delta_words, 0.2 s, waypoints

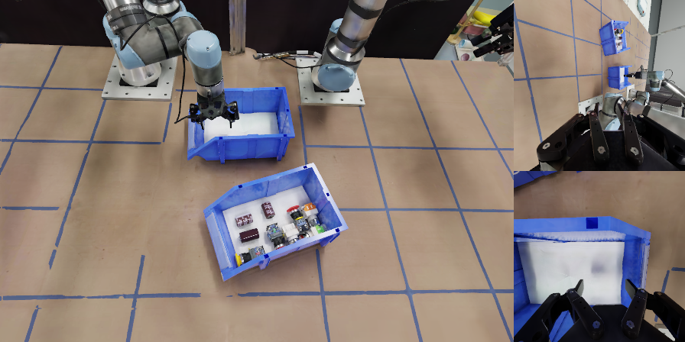R -87 736 573, 4 100 0, -99 4 -10, 86. L 577 426 613, -71 71 -1, -71 -71 -1, 40. Camera 807, 5 87 49, 100 -6 0

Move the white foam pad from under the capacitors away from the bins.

R left 1 down 36 tipright 3 close 1 L right 1 up 1 tipaway 0 close 1
